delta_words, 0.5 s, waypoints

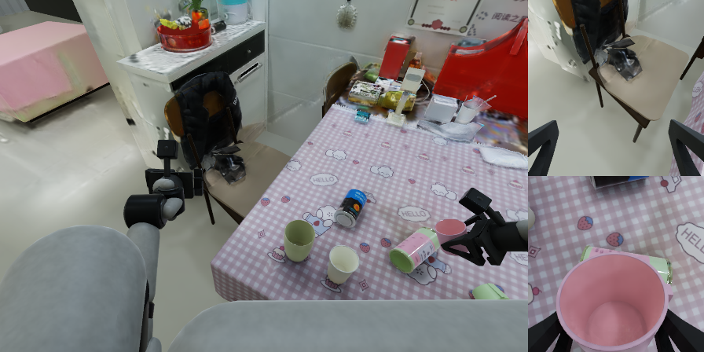R 437 538 318, -40 81 43, 74 0 68, 59. L -223 505 494, -1 50 87, 100 1 0, 89. Base. Camera 698, 0 72 70, 100 0 0

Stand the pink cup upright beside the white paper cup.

R left 94 down 43 near 52 tipaway 18 ccw 2 tipleft 17 close 5 L right 0 tipaway 0 close 1 B500500500
